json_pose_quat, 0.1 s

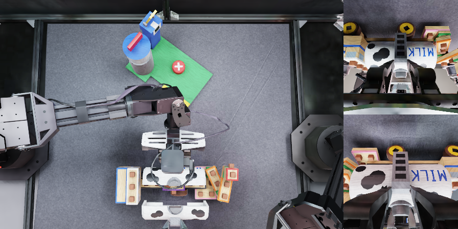R -191 -18 162, 58 0 -81, 0 100 0, 26. L -53 -16 132, -71 1 -71, 0 -100 -1, 26. Camera 2 -9 844, 12 0 -99, 0 -100 0
{"right": {"position": [-0.191, -0.018, 0.162], "rotation": [0.305, 0.002, 0.952, 0.002], "gripper": 0.026}, "left": {"position": [-0.053, -0.016, 0.132], "rotation": [0.003, -0.924, 0.000, 0.383], "gripper": 0.026}}

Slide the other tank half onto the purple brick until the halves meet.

{"right": {"position": [-0.181, -0.016, 0.160], "rotation": [0.307, 0.004, 0.952, 0.002], "gripper": 0.000}, "left": {"position": [-0.064, -0.016, 0.148], "rotation": [-0.004, -0.921, 0.017, 0.390], "gripper": 0.000}}
